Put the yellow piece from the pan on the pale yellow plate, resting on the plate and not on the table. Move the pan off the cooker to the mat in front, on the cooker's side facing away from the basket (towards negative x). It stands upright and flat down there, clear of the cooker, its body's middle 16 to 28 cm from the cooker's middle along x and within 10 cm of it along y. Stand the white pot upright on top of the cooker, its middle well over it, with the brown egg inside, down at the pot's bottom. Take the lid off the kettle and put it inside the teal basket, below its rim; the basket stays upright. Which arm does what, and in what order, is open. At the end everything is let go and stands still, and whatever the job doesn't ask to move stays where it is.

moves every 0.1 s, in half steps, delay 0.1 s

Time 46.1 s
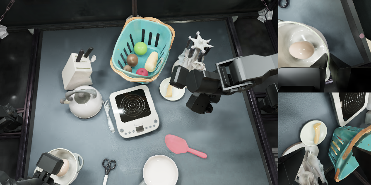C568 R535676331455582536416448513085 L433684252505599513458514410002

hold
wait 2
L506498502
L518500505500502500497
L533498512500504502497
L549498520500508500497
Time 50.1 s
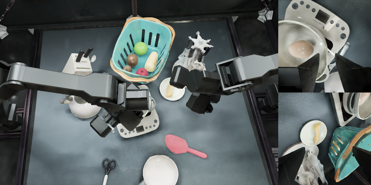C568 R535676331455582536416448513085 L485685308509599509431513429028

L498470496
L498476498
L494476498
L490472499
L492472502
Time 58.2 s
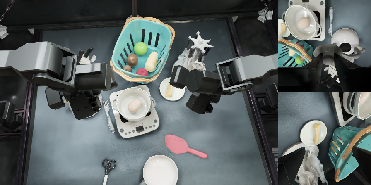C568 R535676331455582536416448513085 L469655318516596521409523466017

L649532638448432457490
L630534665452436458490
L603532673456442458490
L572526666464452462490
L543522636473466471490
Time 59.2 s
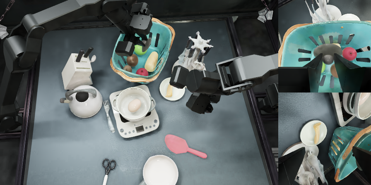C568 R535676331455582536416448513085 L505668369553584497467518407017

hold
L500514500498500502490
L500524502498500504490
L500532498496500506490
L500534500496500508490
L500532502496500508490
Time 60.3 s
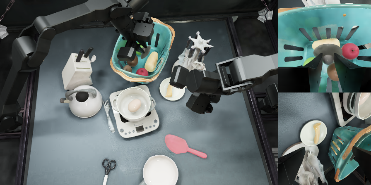C568 R535676331455582536416448513085 L505679369547588493466510406017

L500524500496500506490
L502530500496500506490
L500532500496500506490
L500532500496500506490
L500530500496500506490
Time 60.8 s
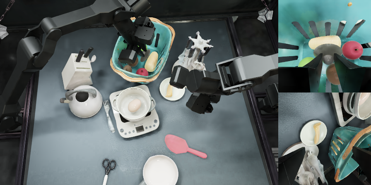C568 R535676331455582536416448513085 L505687369542590490466505406017

L500532500496500508490
L500532500496500506490
L500520500
L500510500
L500506500500500502490
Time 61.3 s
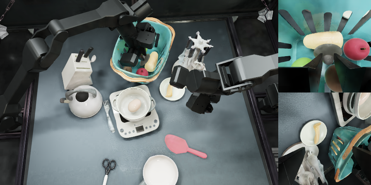C568 R535676331455582536416448513085 L505692369539591487466501406017

L500506500500500502518
L500504500500500502517
L500500500500500500516
hold
hold
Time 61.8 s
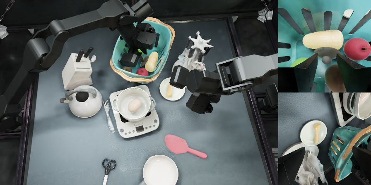C568 R535676331455582536416448513085 L505693369538591487466501406033

hold
hold
L498490500
L496476502502500498500
L494470502
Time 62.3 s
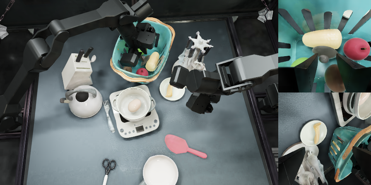C568 R535676331455582536416448513085 L504691369539591487466501406033

L494468502502500496500
L496482500
L496480500
L496478500502500498500
L494472500
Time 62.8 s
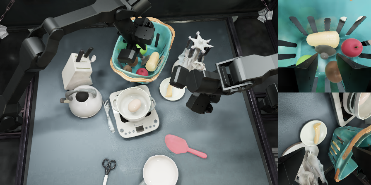C568 R535676331455582536416448513085 L503685369541591488466503406033

L494472502502500496500
L496480502
L494480498502500498540
L492478496502500498540
L490472494502500496539
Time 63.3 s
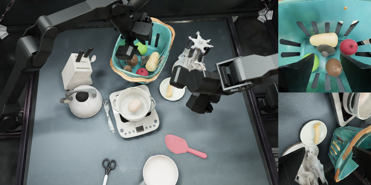C568 R535676331455582536416448513085 L502679369543590490466506406068

L490472494502500496517
L490476496502500496500
L492474494
L492478496502500498500
L492478496504500496500
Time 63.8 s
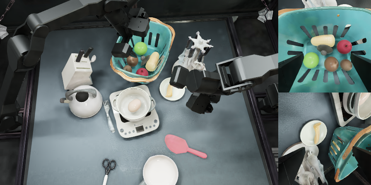C568 R535676331455582536416448513085 L500672368546589492467508406086

L490474496
L490472497502500496500
L490472496
L488474493502500496500
L490474496
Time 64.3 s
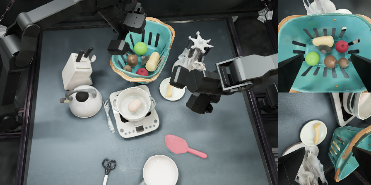C568 R535676331455582536416448513085 L498665367548587494467511406086

L492478496502500498500
L496486498
L500496498
hold
hold
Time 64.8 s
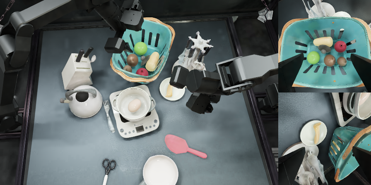C568 R535676331455582536416448513085 L497662367550587495467513406086

hold
hold
hold
hold
hold
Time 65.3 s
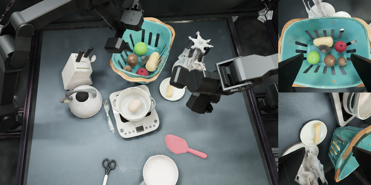C568 R535676331455582536416448513085 L497662367549587495467513406086

hold
hold
hold
hold
hold
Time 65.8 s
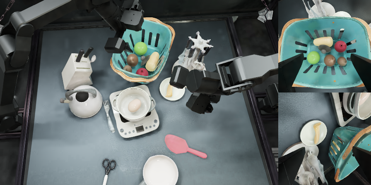C568 R535676331455582536416448513085 L497662367549587495467513406086

hold
hold
hold
hold
hold
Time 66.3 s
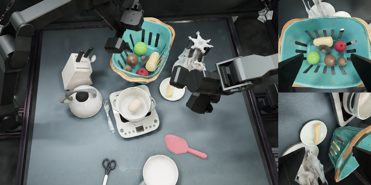C568 R535676331455582536416448513085 L497662367549587495467513406086

done
